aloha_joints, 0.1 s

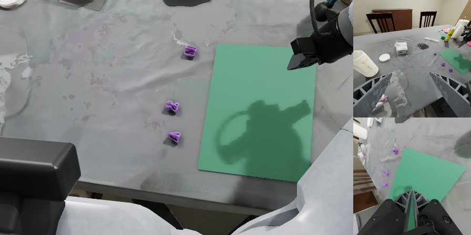R joints 18 -55 -79 -73 121 26 50, 415 -224 90, -7 58 -81, 37 -74 -57, 0. L joints -1 56 5 -129 -62 25 -45, 247 397 296, 74 -31 -59, -38 -92 1, 83. Camera 14 -180 858, 33 21 -92, 13 -98 -17
[-0.019, 0.975, 0.089, -2.243, -1.082, 0.430, -0.784, 1.00, 0.309, -0.963, -1.375, -1.270, 2.114, 0.461, 0.872, 0.00]

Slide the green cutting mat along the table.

[-0.019, 0.975, 0.089, -2.243, -1.082, 0.430, -0.784, 1.00, 0.314, -0.976, -1.370, -1.269, 2.109, 0.456, 0.864, 0.00]
